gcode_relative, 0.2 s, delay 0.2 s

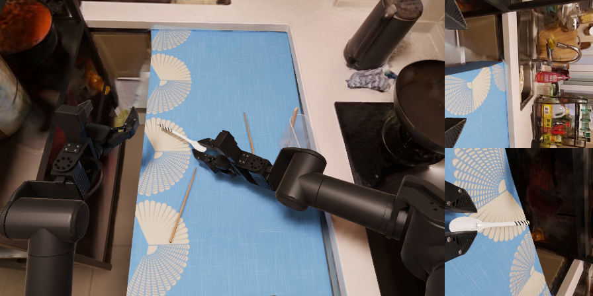R 539 -5 58, 53 64 -55, 82 -56 15, 26. L 591 214 204, 95 -17 -27, -17 -99 3, 108. Camera 148 -1 843, 44 -8 -89, -3 -100 7

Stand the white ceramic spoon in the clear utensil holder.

T1 G91 G1 X-6.7 Y-37.2 Z30.4 A-7.3 B-4.2 C10.3 S0.0
